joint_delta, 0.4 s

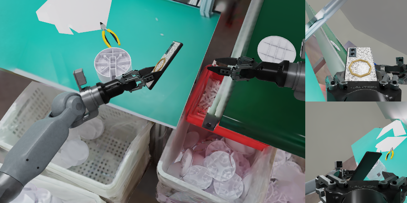R joints -147 -2 103 102 107 -17 -39, 501 -232 255, 54 81 -22, 59 -55 -59, 101. L joints 6 -58 41 -70 -96 16 45, 567 -99 177, 17 -98 11, -72 -5 69, 76. Camera 109 27 865, 46 -11 -88, -23 -97 0

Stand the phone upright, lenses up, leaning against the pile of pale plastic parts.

R465407484452583548452500 L518480484538455516591479
